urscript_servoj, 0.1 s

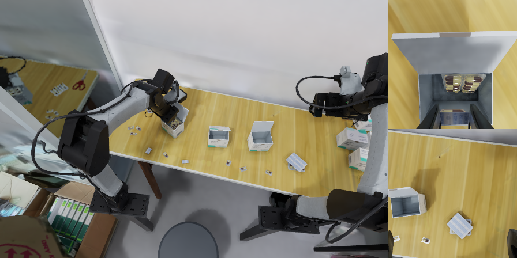R joints -12 77 99 -84 -7 -11, 276 -349 310, 46 2 -89, 1 -100 -2, 98. L joints -21 93 68 -44 5 15, 336 160 116, 31 -22 -93, -61 -80 -1, 25. Camera -156 41 862, 51 2 -86, 9 -100 2
servoj([-0.2121, 1.3511, 1.7256, -1.4747, -0.1189, -0.1857]) # right
rq_move(0) # right
servoj([-0.3738, 1.6158, 1.1944, -0.7759, 0.0929, 0.2573]) # left
rq_move(190) # left

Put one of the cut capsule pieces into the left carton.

servoj([-0.3750, 1.6179, 1.1873, -0.7693, 0.0925, 0.2523]) # left
rq_move(195) # left
